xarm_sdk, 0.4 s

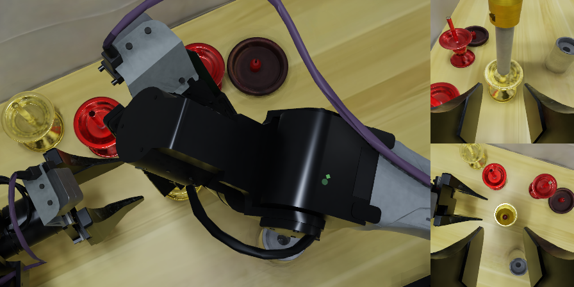R 294 4 312, 67 27 -69, 35 -94 -2, 49. L 298 74 137, 11 -99 -9, -99 -12 4, 52. Camera 117 23 958, 22 -9 -97, -38 -92 0
right.set_servo_cartesian([294.1, 4.1, 312.0, -178.0, -46.2, 18.8])
right.set_gripper_position(483)
left.set_servo_cartesian([298.2, 73.6, 136.6, 154.8, -84.4, -58.2])
left.set_gripper_position(505)

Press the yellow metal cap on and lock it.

right.set_servo_cartesian([273.8, -4.9, 286.8, -181.6, -39.1, 23.4])
right.set_gripper_position(488)
left.set_servo_cartesian([295.7, 73.5, 144.0, 166.4, -85.4, -71.2])
left.set_gripper_position(501)
